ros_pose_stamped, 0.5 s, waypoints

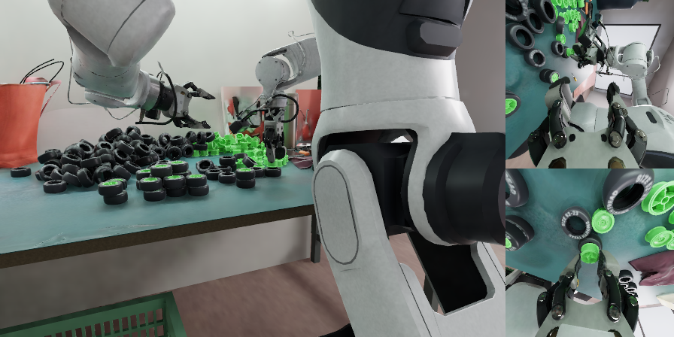R 361 12 52, 0 1 -100, 71 -70 0, 30. L 323 219 195, 28 -91 -29, 9 -28 96, 61. Camera -503 471 248, 89 -40 -23, -41 -91 0
right_pose: {position: {x: 0.3607, y: 0.0123, z: 0.0518}, orientation: {x: -0.923, y: -0.385, z: -0.002, w: 0.002}}
right_gripper: {position: 0.0304}
left_pose: {position: {x: 0.3234, y: 0.2195, z: 0.1948}, orientation: {x: 0.796, y: 0.121, z: 0.086, w: 0.587}}
left_gripper: {position: 0.0614}

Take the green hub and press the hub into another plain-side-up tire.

right_pose: {position: {x: 0.3604, y: 0.0119, z: 0.0379}, orientation: {x: -0.923, y: -0.385, z: -0.002, w: 0.002}}
right_gripper: {position: 0.0180}
left_pose: {position: {x: 0.3234, y: 0.2195, z: 0.1947}, orientation: {x: 0.796, y: 0.122, z: 0.086, w: 0.587}}
left_gripper: {position: 0.0617}
